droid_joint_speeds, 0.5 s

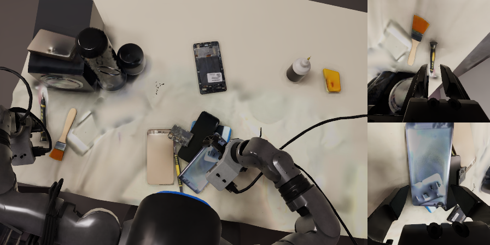R joints -44 -45 48 -5 -23 -23 65, 216 -46 34, -6 44 -90, 43 82 38, 81. L joints -102 103 -124 25 75 -56 16, 178 396 70, 12 4 -99, -33 94 0, 25. Camera 102 9 965, 18 4 -98, 23 -97 0

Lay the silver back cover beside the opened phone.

[0.00, 0.05, 0.02, 0.07, -0.04, -0.02, -0.04, 0.00, 0.00, 0.00, 0.00, 0.00, 0.00, 0.00, 0.00, 0.69]
